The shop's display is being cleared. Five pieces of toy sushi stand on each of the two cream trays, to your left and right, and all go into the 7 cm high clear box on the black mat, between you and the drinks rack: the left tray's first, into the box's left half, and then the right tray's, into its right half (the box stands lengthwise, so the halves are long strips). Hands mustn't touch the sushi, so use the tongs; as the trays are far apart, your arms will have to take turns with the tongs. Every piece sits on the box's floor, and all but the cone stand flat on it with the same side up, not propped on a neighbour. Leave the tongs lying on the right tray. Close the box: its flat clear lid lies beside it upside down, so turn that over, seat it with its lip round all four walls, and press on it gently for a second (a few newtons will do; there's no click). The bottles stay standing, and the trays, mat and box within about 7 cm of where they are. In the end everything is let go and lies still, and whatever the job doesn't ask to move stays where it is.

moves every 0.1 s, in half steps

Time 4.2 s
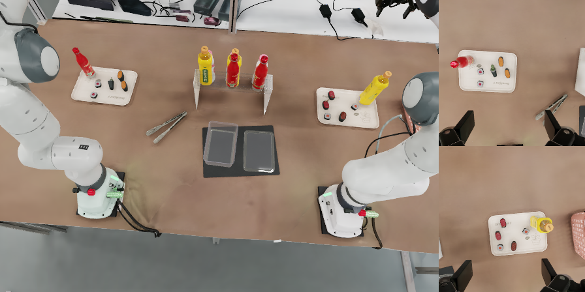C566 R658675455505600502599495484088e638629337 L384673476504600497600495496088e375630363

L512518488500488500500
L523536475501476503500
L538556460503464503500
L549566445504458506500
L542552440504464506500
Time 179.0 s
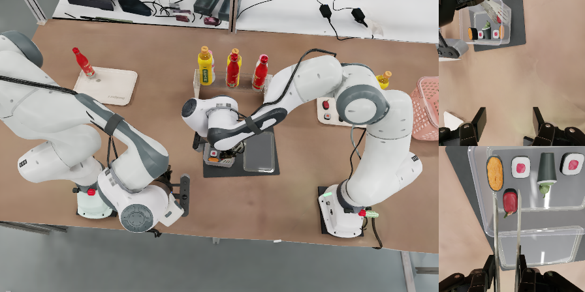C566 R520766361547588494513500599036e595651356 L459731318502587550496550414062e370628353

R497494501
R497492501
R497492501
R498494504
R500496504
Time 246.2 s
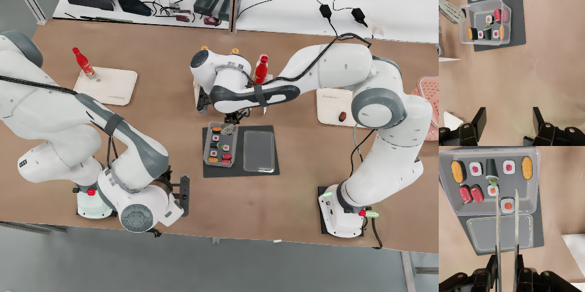C566 R523741387539592494512501599030e603642351 L459731318502587550496550413062e370628353

hold
R501516498
R502534501
R502554501
R502570501
R503576499
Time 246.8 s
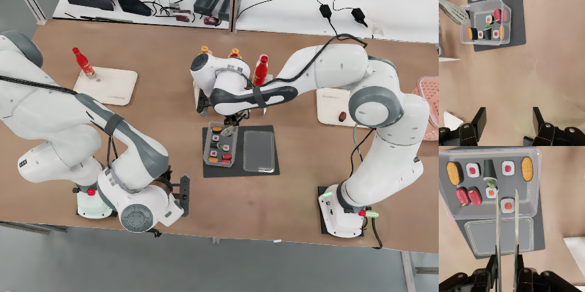C566 R522747388539592493513502599030e602644352 L459731318502587550496550413062e370628353

R503574499
R503564499
R503554499
R503546497
R505540498
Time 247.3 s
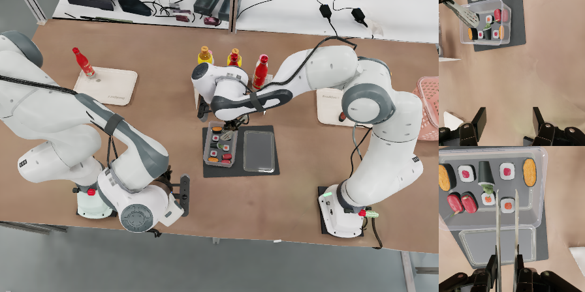C566 R522757388539592493513502599030e600647356 L459731318502587550496550413062e370628353

R505538498
R505538498
R504538495
R504538491
R502530484
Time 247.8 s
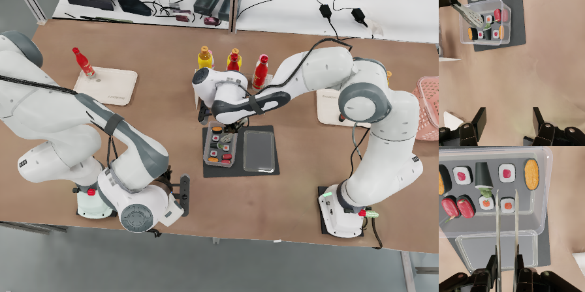C566 R523763387539592493513502599030e599649357 L459731318502587550496550413062e370628353

R502522479
R502514484
R505508489
R505506493
R506506496
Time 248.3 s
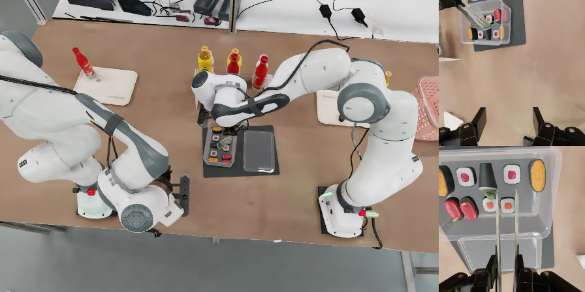C566 R522765385539592493513502599030e598649357 L459731318502587550496550413062e370628353

R506506496504500502514
R506506496504500502506
R506506496504500502506
R508504497
R509498499
